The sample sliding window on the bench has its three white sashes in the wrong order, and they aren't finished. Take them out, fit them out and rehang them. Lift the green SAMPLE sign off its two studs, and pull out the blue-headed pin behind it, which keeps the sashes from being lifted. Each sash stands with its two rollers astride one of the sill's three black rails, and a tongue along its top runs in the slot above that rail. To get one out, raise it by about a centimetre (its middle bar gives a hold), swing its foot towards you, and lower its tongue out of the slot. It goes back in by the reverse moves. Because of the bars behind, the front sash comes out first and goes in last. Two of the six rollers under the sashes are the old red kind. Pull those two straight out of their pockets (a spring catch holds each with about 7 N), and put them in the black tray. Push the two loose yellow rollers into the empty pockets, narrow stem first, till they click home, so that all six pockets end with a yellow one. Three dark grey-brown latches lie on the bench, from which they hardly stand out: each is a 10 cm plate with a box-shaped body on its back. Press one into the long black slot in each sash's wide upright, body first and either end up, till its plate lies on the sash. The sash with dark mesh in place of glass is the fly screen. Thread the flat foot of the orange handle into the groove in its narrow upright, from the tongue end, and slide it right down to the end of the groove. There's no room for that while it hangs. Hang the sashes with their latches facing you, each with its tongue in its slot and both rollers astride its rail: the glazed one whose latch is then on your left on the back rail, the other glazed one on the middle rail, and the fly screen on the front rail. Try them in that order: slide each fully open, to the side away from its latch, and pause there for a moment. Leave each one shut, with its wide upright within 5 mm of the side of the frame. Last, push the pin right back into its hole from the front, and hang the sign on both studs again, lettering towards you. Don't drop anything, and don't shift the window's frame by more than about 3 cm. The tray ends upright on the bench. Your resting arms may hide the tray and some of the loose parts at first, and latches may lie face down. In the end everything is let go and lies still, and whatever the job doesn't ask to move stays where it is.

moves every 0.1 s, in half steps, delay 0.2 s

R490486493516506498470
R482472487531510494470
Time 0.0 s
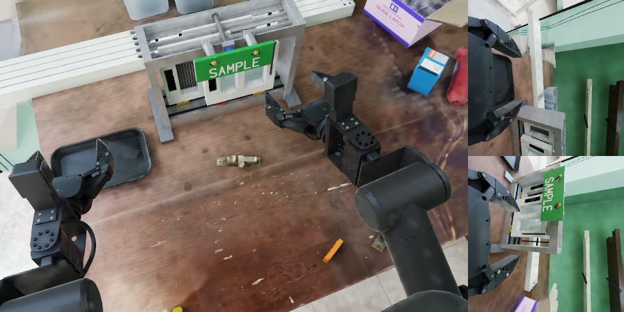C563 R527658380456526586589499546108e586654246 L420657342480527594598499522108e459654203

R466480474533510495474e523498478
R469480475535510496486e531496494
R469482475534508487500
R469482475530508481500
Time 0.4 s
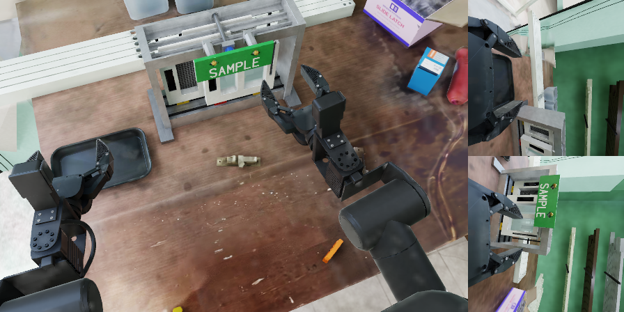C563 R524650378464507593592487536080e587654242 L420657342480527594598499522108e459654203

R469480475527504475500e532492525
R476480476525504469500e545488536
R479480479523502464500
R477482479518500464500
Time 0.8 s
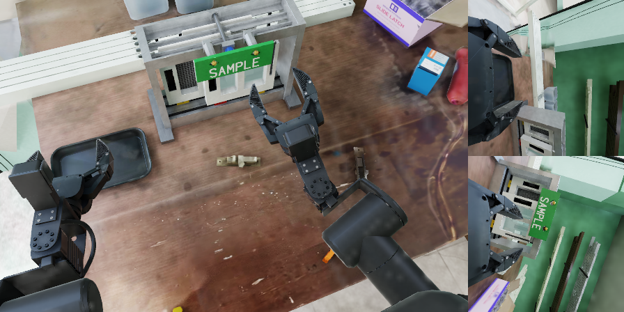C563 R520646373470492595591467526079e591653244 L420657342480527594598499522108e459654203

R483480479514502464500
R485482480513502462500
R483482479513502462500e527488527
R487486481510502463500e526488531
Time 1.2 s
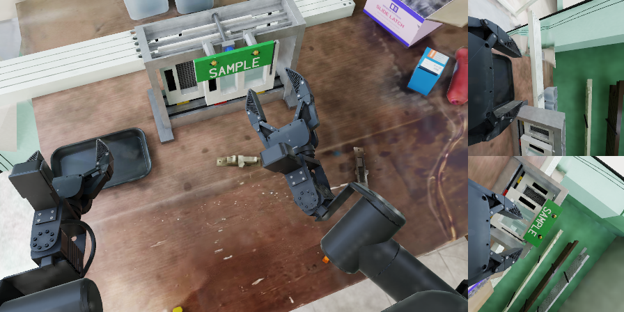C563 R517643370470488595581444519079e596651248 L420657342480527594598499522108e459654203

R485484480509500460500
R485484480508500462500
R487484481508502462500
R486486483506502461500
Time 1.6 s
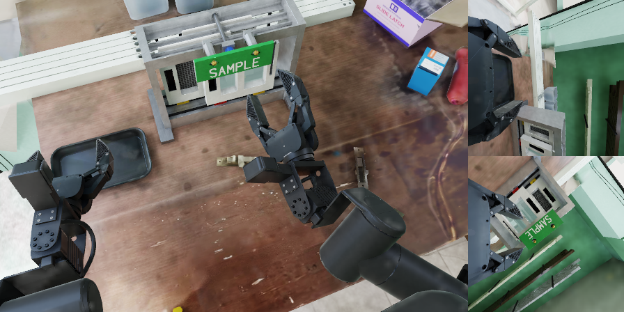C563 R515640366468491594559420512079e601649253 L420657342480527594598499522108e459654203

R484486482506500461500
R487484481509500460500
R487486481509500460500
R484488482506500461500
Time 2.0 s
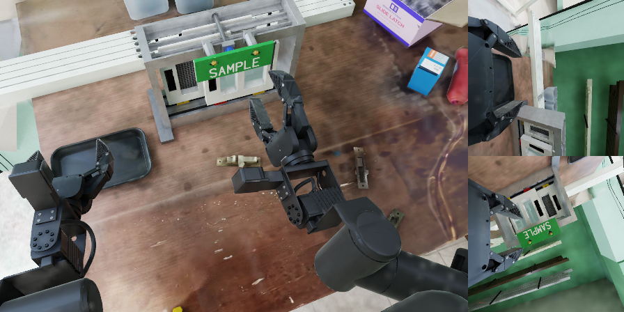C563 R513638362468495595534406507079e603647260 L420657342480527594598499522108e459654203

R484486482506502461500
R486486483509502460500
R490492489506500476500
R495498498503498493500e501498503
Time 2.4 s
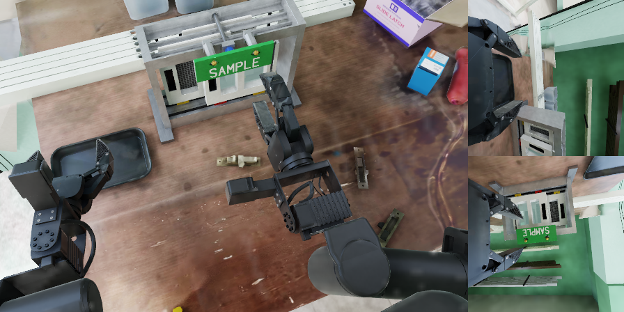C563 R511635359469500595507400502079e603643270 L420657342480527594598499522108e459654203

Re501504492
hold
hold
hold
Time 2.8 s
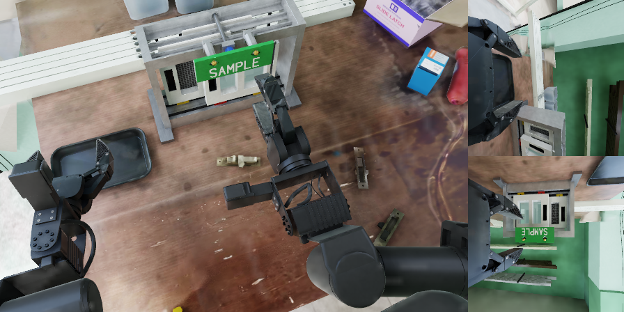C563 R510635358468500595500400500079e602642272 L420657342480527594598499522108e459654203

hold
R493500530
R487500558
R489496574 Le470494489
R486494575 Le460492487
R491494555 L527494508502502486460
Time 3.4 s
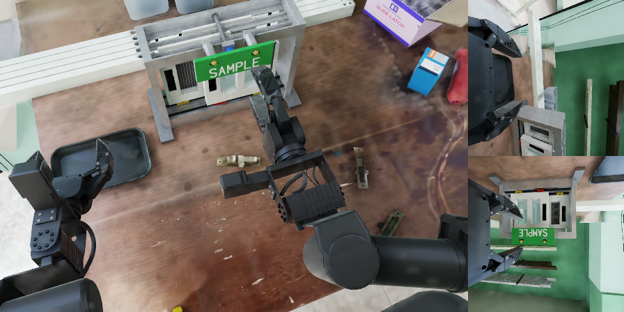C563 R508636365468501595500400501079e601641274 L420657342479526594598498522108e459654203

R493492534 L558486517506502468460
R496498514500500500460 L567476521509500460460e518502519
R498498504500500500460 L564474520508500462460e511500516
R500500500500500500460 L565478520506502463463
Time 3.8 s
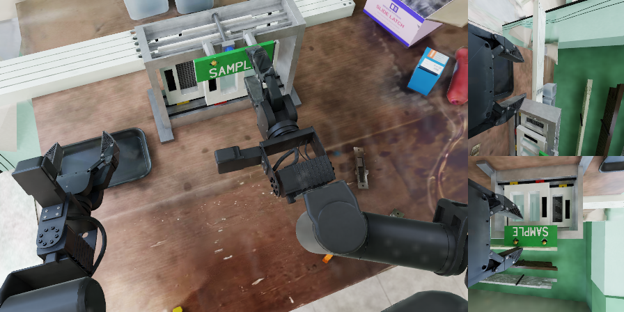C563 R506635374469500595500400500075e598640278 L428656344484527595597484521081e460654204

R500502500500500500460 L568478519506502461473
R500502500500500500460 L564476520507500459485e522500514
R500500500499500502460 L564478520507500459495e502500505
R500496500 L564484518506502463500
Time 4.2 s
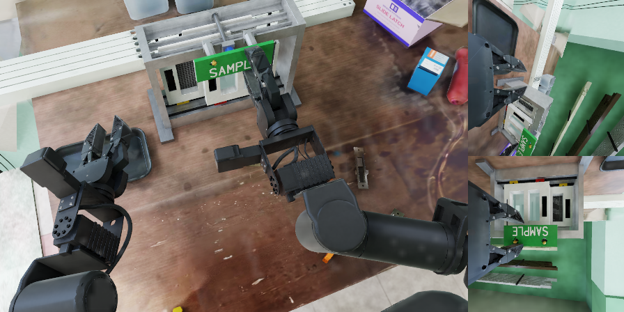C563 R506635374469500595500400500058e597640278 L441651348493525597588457518039e467655209

R500492500 L567488517506502463500
R505494485 L571486518505502460500e491500500
R511494470 L575488518504502458500e488500501
R529512456491500496490 L567490517503504464500
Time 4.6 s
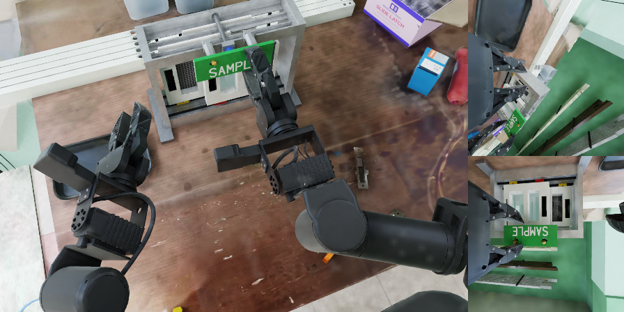C563 R506634374469500595501400500058e598640278 L454646352499520598574434514036e469655210

R544524452484500493490 L562494514502504466500
R537518462487500494490 L544498509501502474500e487500501
R540526485479498493490 L554496511501502472500e488500501
R552538501469498491490 L562496514502502466500
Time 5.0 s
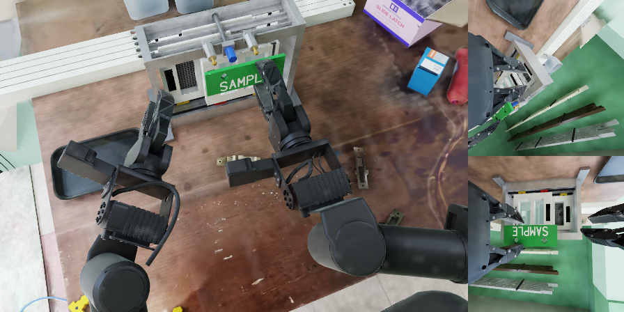C563 R511636367469506595498400506058e603639276 L465643355505515599557419510036e470655211

R542518508482500492490e535480500 L547504508497504477500
R540518509482500492490 L547504508498504475500e489498506
R550538507470500489490 L555496514500502465500e487498510
R542516510482502492490 L549508509497504477500
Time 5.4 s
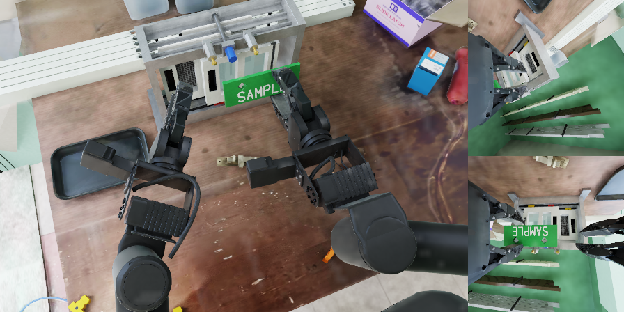C563 R520643366469525592492403524058e612634276 L475639359508509599539408506036e471654212

R539512511481500494490 L547508508499504478500
R549532509469500491490 L555502514499504467500e492498514
R544512513484502493490 L549508509496506474500e478498514
R540512513484500493490 L549506509497506477500
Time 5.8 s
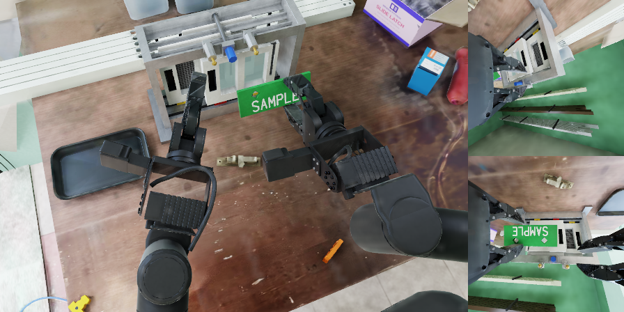C563 R528651366471545584486411543058e618629278 L484636361510503599521402501036e471654215

R547534508470498489490 L553508513499502469500
R543516512482502492490 L549512509498504475500e483496519
R543512517484502493490 L528518501493506490500e466496513
R550534511470500489490 L503526497491504500500
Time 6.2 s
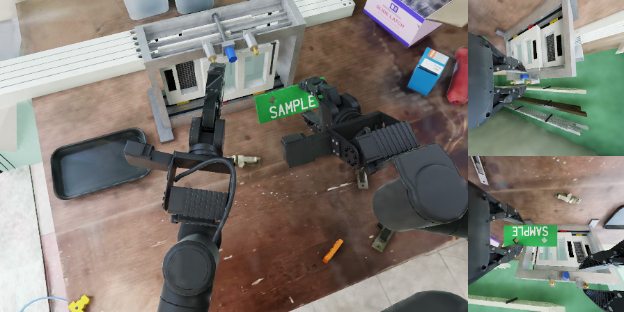C563 R536657367474560575480420557058e623623279 L492633364511498599504400498036e471653218

R545514518482502492490 L502526496491502500500
R543512517484500493490 L502524496492502499500
R551534509472498490490 L499526497492502499500e450494508
R547518517482502492490 L499520497e441490513
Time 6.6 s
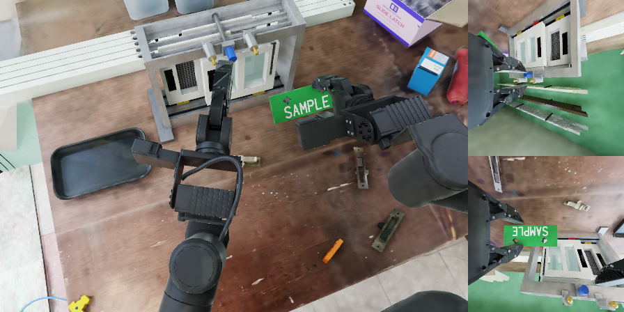C563 R544663369478574564476433570058e627617281 L495633364512497599500400497036e467653220

R544516520482502492490 L503508499
R550534511470500489490 L504504500
R543518517482502492490 L496506498
R541516516482502492490 L494506499e453488516
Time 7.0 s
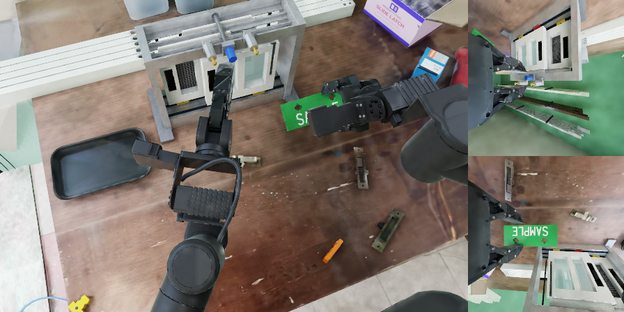C563 R551668369481584551472446579058e628614282 L496635364513500599501400499036e462652221

R551532509470500489490 L498504499e450486519
R542522514479502493490
R537522514479502493490
R545534507469498491490 L496504500
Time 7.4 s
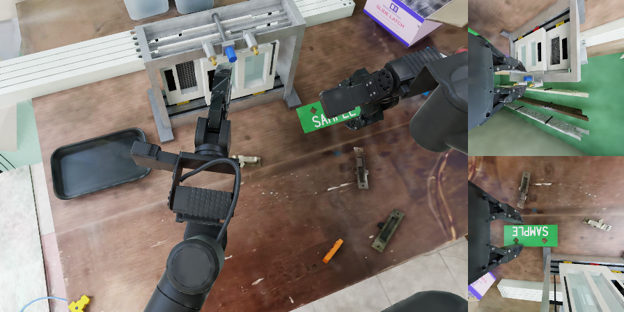C563 R562675372489594533469465588058e626611286 L495635364513500599500400500036e457651223

R536522512479500493490 L496504500e467488516
R537522514481502494490 Le464486517
R541534507474500490490
R539528511479502493490
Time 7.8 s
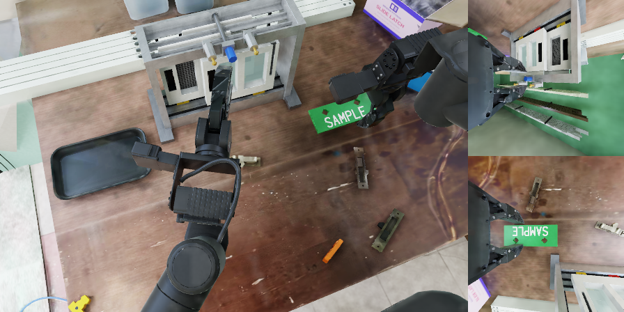C563 R570680373494598516467483593058e623610290 L495636364513500599500400500036e455650224

R517526510488500497490
R509532504493500497490 Le477490512
R507536499495500498490 Le474488515
R506528501
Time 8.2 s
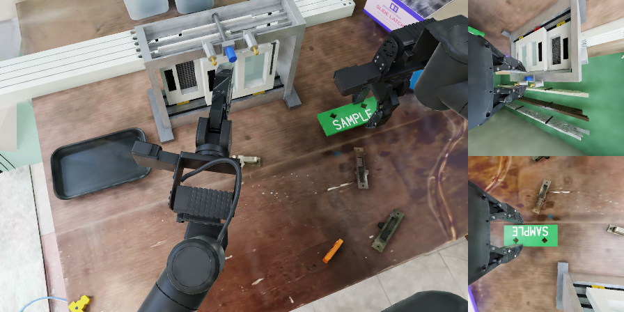C563 R576687374498600504467496594058e617611294 L495636364513500599500400500036e453649225

R506522501496500498490
R504520500
R502516501
R504508502 Le482490512
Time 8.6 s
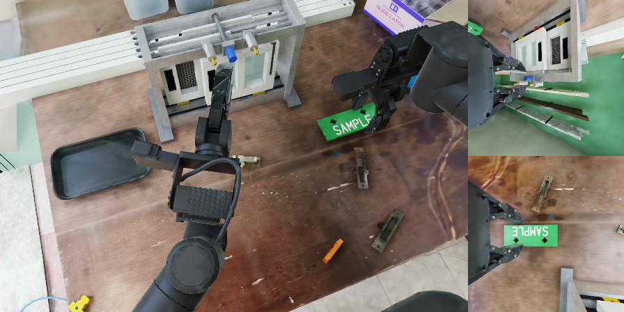C563 R577692374500600501466499594058e615613295 L495635364513500599500400500036e450648226

R500510500 Le482490512
R500514500
R500518500
R500512500
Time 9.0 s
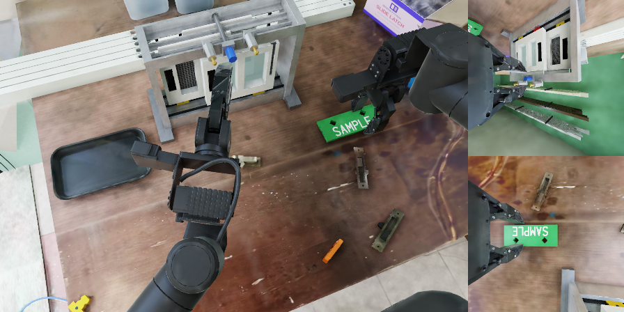C563 R577694375500600501467499594058e614613295 L495635364513500599500400500036e448647227

R501504498
R498502499
R500502500
hold
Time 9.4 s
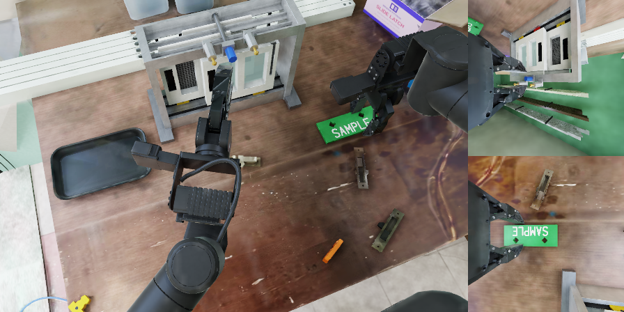C563 R577696375500600501466499594058e613614295 L495636364513500599500400500036e448647227

hold
R501502498498500499521 L500500520
R501502498498500499521 L503500538
R500500500500500500520 L502498549
